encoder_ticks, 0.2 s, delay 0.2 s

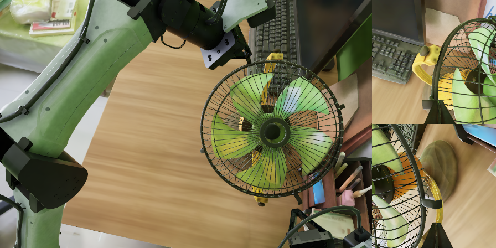R joints -37 16 19 -43 -39 42, 196 -248 143, 86 13 -50, -41 -43 -81, 0. L joints -27 124 139 -64 30 28, 436 -90 307, 29 -71 -64, -92 -38 1, 0. Camera 77 -49 674, 46 9 -88, 19 -98 0
1622,2225,2266,1561,1608,2525,0,1740,3456,3635,1325,2388,2367,0

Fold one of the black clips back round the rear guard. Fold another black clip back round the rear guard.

1628,2219,2273,1616,1602,2523,0,1740,3458,3642,1322,2392,2368,0
